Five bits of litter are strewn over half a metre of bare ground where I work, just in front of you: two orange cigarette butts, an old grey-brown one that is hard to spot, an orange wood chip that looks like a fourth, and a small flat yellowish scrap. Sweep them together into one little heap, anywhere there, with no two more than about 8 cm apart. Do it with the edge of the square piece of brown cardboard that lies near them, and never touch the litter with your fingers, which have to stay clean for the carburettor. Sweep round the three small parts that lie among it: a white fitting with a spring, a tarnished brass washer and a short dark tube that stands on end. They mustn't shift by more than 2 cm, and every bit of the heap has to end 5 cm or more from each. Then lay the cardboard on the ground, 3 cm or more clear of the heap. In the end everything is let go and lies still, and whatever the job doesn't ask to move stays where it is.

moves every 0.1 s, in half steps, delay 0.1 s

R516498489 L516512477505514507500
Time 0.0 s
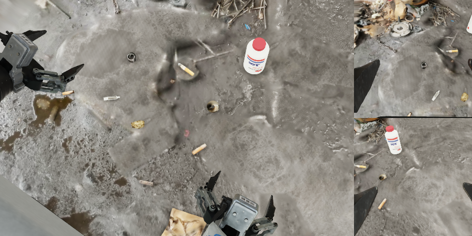C575 R534724281536558573589501455101e473646149 L450718345557554562574500432102e346648237

R533496477 L531522454509528513500
R528498481 L524520461504520509500
R533498474e527484483 L522518465504518509500e478496532
R548496464e534478479 L528522456509526513500e475498542
R548496464 L524520461507522510500
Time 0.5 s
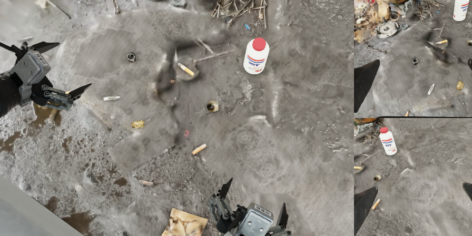C575 R540723277536558573589501455101e476644146 L456721337562556555560511421102e342647243

R547496465 L525520463504520509500
R553496461 L529520461508524512500
R553496461 L525518463507522510500
R552496459 L526522457506524513500
R555496460 L532526451509530516500
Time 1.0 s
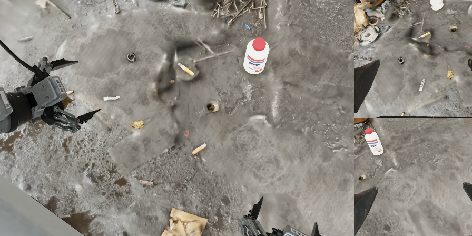C575 R553721268536558573590501455101e482640143 L462726327567559546542522412102e338647251

R543498468 L524518464506522508500
R535498473 L524518464506522508500
R535498473 L530526452510530515500
R528498481 L537528445511534516500
R510502490 L537530445510534518500
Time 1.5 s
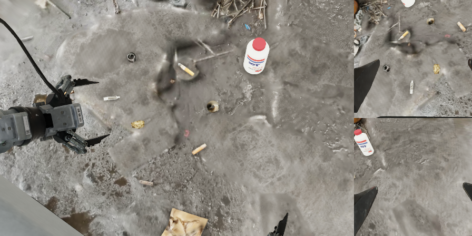C575 R563720261536558573589501455101e485637141 L469732316569564534516533407102e338650261

L536530446510534518500
L535528449510534515500
L535528449510534515500
L533528450511534516500
L533528450511534516500
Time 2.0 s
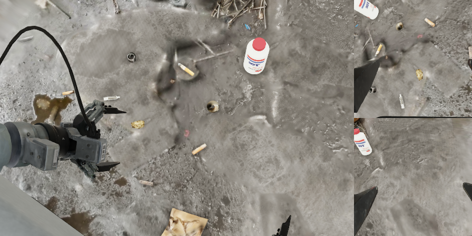C575 R563720261536558573589501455101e486637141 L477739303567572520482541411102e342657273

L532528451511534516500e539536529
L533528453510534518500e544536521
L533528453509534516500
L534528457511534516500
L530530455511534516500
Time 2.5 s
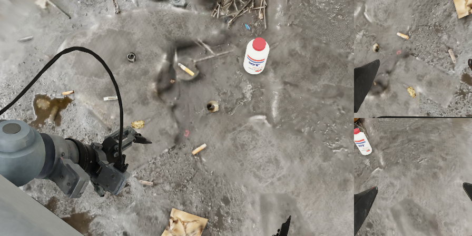C575 R563720261536558573589501455101e486637141 L484747291559580507449544426102e352666281

L532526456510534515500e557536509
L529528458511534516500e559534498
L528528456511532516500
L528530459511534516500
L526530460511534516500
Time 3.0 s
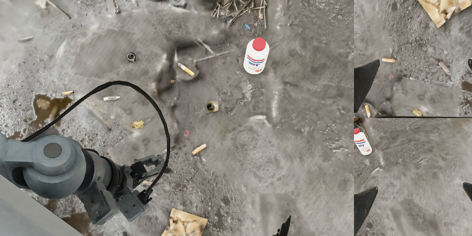C575 R563720261536558573589501455101e486637141 L491754280547588500424541450102e367674286

L528528463511534516500e572526509
L525530463511534516500e572522506
L524530464510534518500
L522532468513534518500
L522530472513534515500
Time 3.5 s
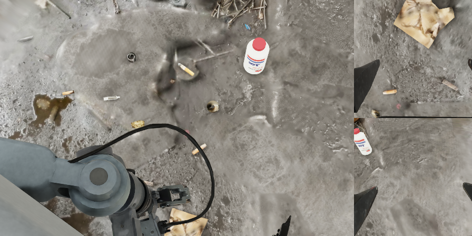C575 R563720261536558573589501455101e486637141 L497761270533594496407532480102e385680290

L518532470511534516500
L516530477511532516500
L513518486508520512500e558498528
L506518491507518510500e552496530
L507520493508520512500
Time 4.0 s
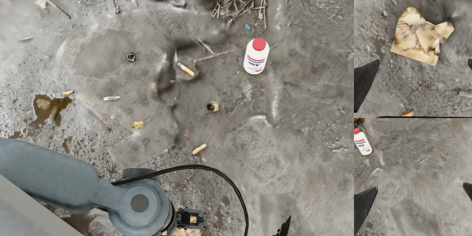C575 R563720261536558573589501455101e486637141 L501767264520598498402520506102e402681294

L508518487507520510500
L505512494505514507500
L502512499505512507500e535492519
L503512498506514508500e542492522
L506514498507516507500
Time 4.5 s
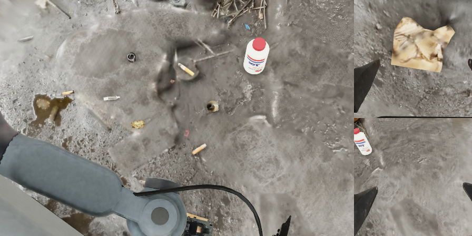C575 R563720261536558573589501455101e486637141 L503770262513599499403513521102e412680297

L504514495507516507500
L501512497505512507500
L500506500502506503500e520494511
L498504504e511494512
L501502504
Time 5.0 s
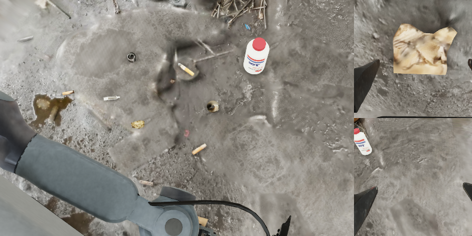C575 R563720261536558573589501455101e486637141 L503772261509600502405508531102e419679298

hold
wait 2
L499518496501502502500
L498536490
L496538491
L492532496
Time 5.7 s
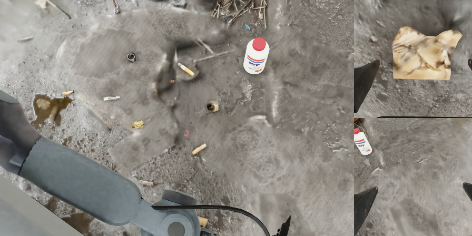C575 R563720261536558573589501455101e486637141 L504776260508600503405507531102e420679298

L497518499e514494513
L499508498e514492517
L505500504502502499460
L502500499500502500460
L501500497500502500460
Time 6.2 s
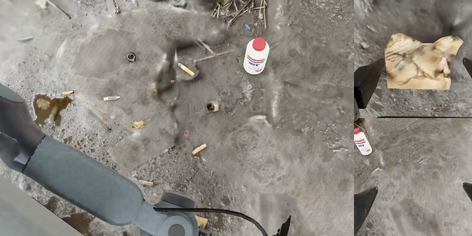C575 R563720261536558573589501455101e486637141 L503780260508600503405507532085e422678299

L502500499500500500460
L502500499500500500460
L502500499500500500460
L496474505
L492448510
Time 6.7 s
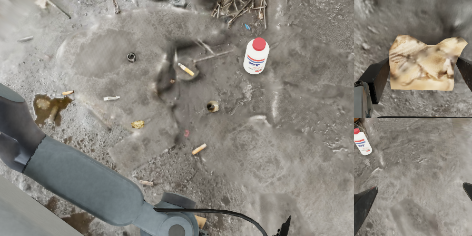C575 R563720261536558573589501455101e486637141 L503779260508600503405506532076e422678299

L499458506
L504482499
hold
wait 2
L471494511492496503490
L444488522485494506490
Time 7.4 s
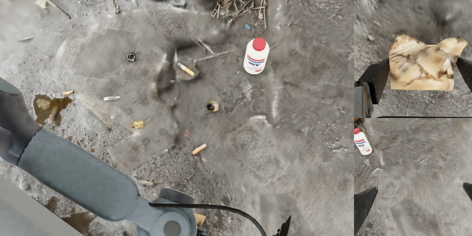C575 R563720261536558573589501455101e486637141 L501773261508600501405507532076e419677303

L453490523489494505490
L457490515487494502490
L443494513482494503490e446486545
L452500521488494504490e460484545
L462500522490496502490
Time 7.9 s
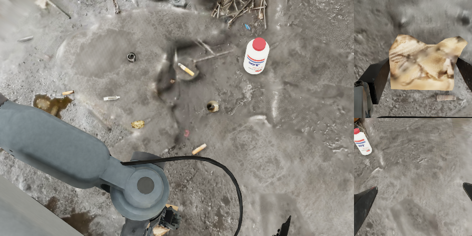C575 R563720261536558573589501455101e486637141 L487772266503599489403506525076e406676312

L449504518484494501490
L451510524490494502490
L481510508487494502490
L506510491480492502490
L506516515483490504490e505494514
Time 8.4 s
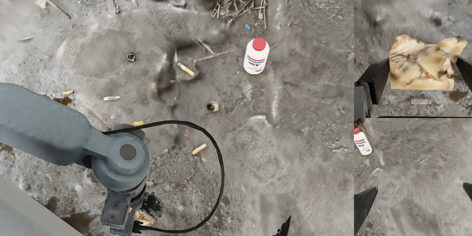C575 R563720261536558573589501455101e486637141 L479773268502597476402507519076e397673317

L504516527486492505490e508490519
L507510546494496502490
L509506555
L516502565500490500490
L520502571500480500490
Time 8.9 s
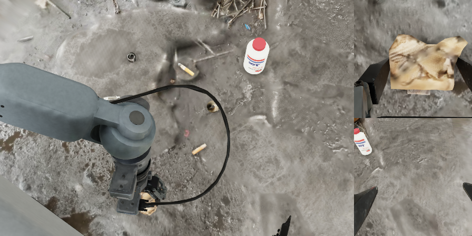C575 R563720261536558573589501455101e486637141 L480775276501595468401506514076e398671321

L516504579502474499490
L513504579502472499490
L508502550501480502490
L507500546501482502490
L506500554500478500490
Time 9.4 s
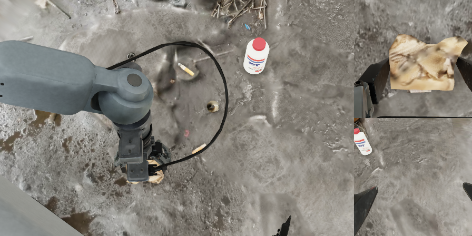C575 R563720261536558573589501455101e486637141 L484776292507595469400506494076e395670323

L502502555502478499490
L500504542502482499490
L519476492500476500490
L538452459500466500490
L534458454498482497490
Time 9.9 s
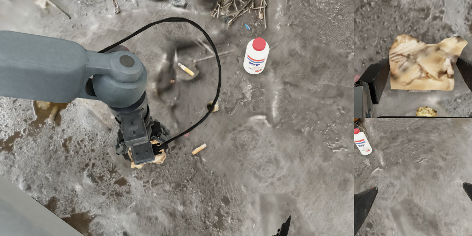C575 R563720261536558573589501455101e486637141 L486773299513595473404505472076e392669323

L513484476
L500500500
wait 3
L530496498496488498490
L560492495491476497490
L565490496492476496490
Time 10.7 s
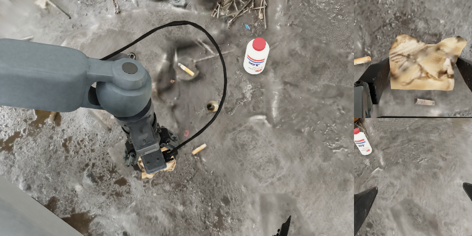C575 R563720261536558573589501455101e486637141 L493769294518594471408506462076e393671320

L563496500492476496490
L568500497491474497490
L561500497492476496490
L561502497492476496490
L565504499492472496490
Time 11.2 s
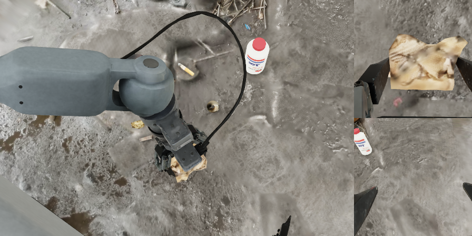C575 R563720261536558573589501455101e486637141 L509768294528591469418506443076e402675314

L561502497494476495490
L558508496494478495490
L565512499491474494490e536506478
L559510498491476494490e532504483
L527518508494474495490
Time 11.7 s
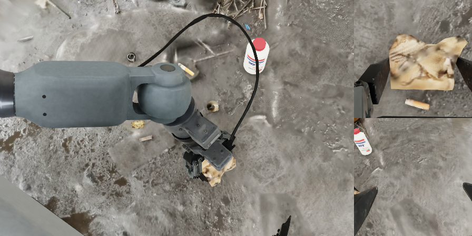C575 R563720261536558573589501455101e486637141 L526769292540587471433505426076e409678307

L511522509494466492490
L491522508493468493490
L484514509492474491490e458508475
L468506524499484498490e460500506
L447508532507496510490
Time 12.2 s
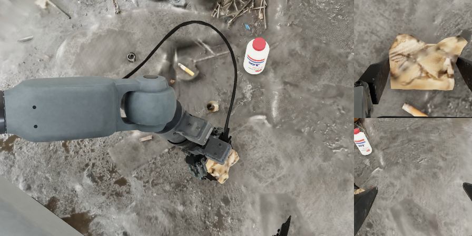C575 R563720261536558573589501455101e486637141 L527772296552583477454505411076e404680300

L439506535509494513490
L439504535506488513490
L452502526504488509490
L453500527507488510490
L446502530506484513490
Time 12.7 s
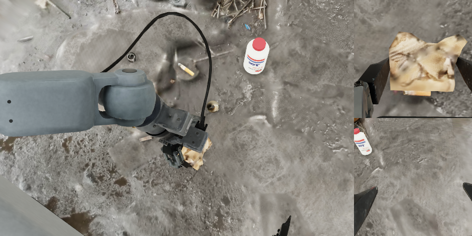C575 R563720261536558573589501455101e486637141 L512775304544589486461505408076e395679301

L446502528505484511490
L446502528505484511490
L443502527506484513490
L461500517503488508490
L476498497495488503490
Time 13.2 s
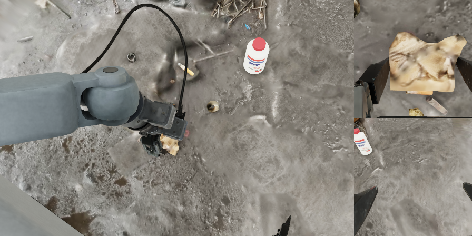C575 R563720261536558573589501455101e486637141 L498776312534594497472507404076e389680292

L476500512501492504490
L515474511499478503490
L554450514498468501490e600510353
L550456499494476495490
L512486506499490498490
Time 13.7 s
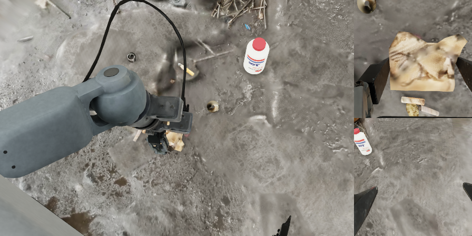C575 R563720261536558573589501455101e486637141 L502770314533595502487506401076e399682271

L492504503
hold
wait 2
L512496528500492490490
L523490555499484481490
L516494555500484486490
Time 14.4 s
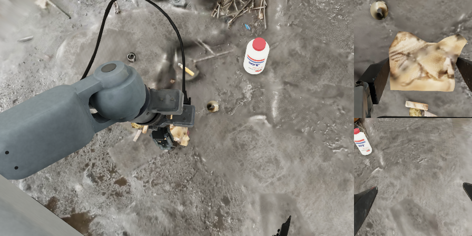C575 R563720261536558573589501455101e486637141 L504769318538593503494506400076e401682269

L518496558501484487490
L524496563500480486490
L517496556501484487490
L519498555503484491490
L523500562502478489490e508502526
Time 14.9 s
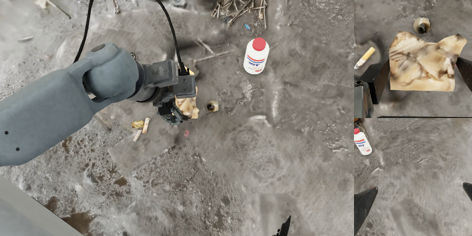C575 R563720261536558573589501455101e486637141 L509767332548587510510506401076e403683271

L519498555503482491490
L516502555505482494490
L525502561505476494490
L523498550507482495490
L523500547505480497490
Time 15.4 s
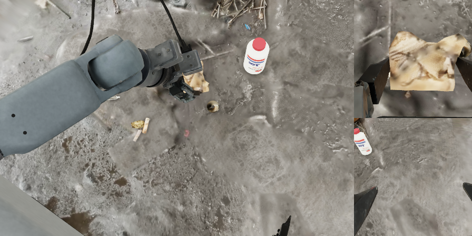C575 R563720261536558573589501455101e486637141 L514767347551583523530508405076e406683277

L527504557505472497490e520498540
L523502550506478498490
L520504550504480499490
L525508558501472497490
L526502552502478499490
